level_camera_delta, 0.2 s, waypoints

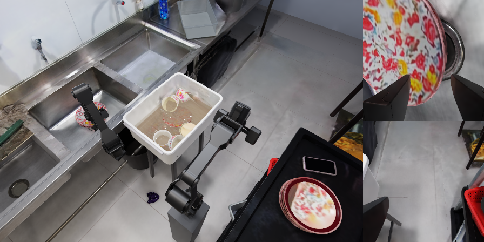R 251 778 529, 47 65 60, 79 0 -61, 86. L -561 1196 836, -33 84 43, 45 54 -71, 38. Camera 1062, 0 82 57, 100 0 0

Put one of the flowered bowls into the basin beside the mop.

R500500500 L503498504500500499502
